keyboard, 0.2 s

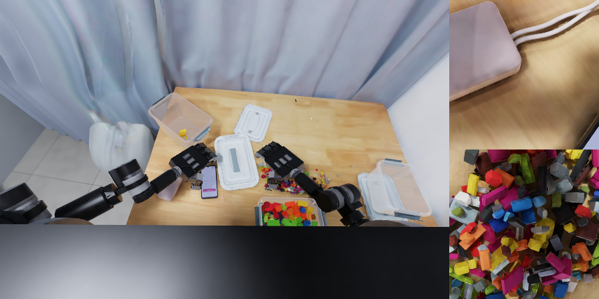R 232 867 355, -69 73 -1, 41 40 82, 117, tips -36 84 168, 67 209 226, 64 237 201, 60 255 169. L -136 858 352, 65 73 -21, 18 -41 -89, 114, tips -31 -93 163, 48 -213 208, 41 -240 184, 39 -258 152. Base. Camera 914, 0 86 50, 100 0 0

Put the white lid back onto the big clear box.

R> f1 L> d2 f1 x1
